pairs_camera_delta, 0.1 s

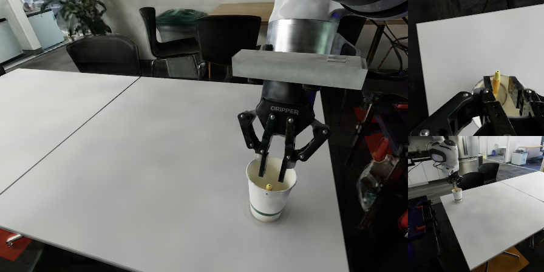R 111 56 380, -9 95 30, -89 -21 40, 27. Camera 427, -7 -79 -61

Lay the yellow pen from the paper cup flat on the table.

position x=-3 y=+12 z=+5 rotation rx=+0.7 ry=-1.0 rz=+0.3 grip=+1
